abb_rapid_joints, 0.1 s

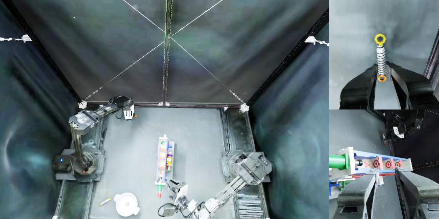R joints 39 13 0 110 -84 -139, -116 -16 275, 69 62 -36, 56 -15 82, 22. L joints 55 21 11 1 58 -132, 335 222 29, -1 1 -100, 100 9 -1, 10. Camera -219 19 1244, 45 -2 -89, 1 -100 2
T_ROB_R: MoveAbsJ [39.2,12.9,0.1,110.2,-83.7,-138.6], vmax, fine, tool0;
T_ROB_R: g_MoveTo 22.3;
T_ROB_L: MoveAbsJ [54.7,21.4,11.0,0.8,58.2,-131.8], vmax, fine, tool0;
T_ROB_L: g_MoveTo 10.2;

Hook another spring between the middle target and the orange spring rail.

T_ROB_R: g_MoveTo 21.6;
T_ROB_L: MoveAbsJ [55.0,16.7,13.3,-0.8,55.6,-123.1], vmax, fine, tool0;
T_ROB_L: g_MoveTo 0.0;
